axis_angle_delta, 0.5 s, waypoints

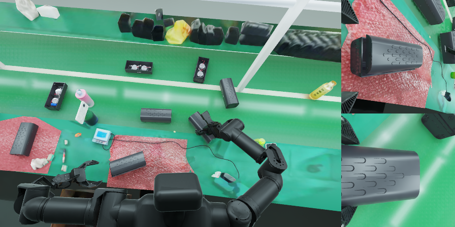R 514 -186 51, 35 29 -89, 62 -78 -1, 93. L 175 435 108, 30 -76 -58, -93 -37 0, 108. Camera 79 12 1280, 39 2 -92, 5 -100 0

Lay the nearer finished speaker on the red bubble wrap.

right position: 0.6 0.1 2.9; rotation: 0.34 -0.93 -0.14 1.1; gripper: 7.3
left position: 0.0 0.0 0.0; gripper: 10.8
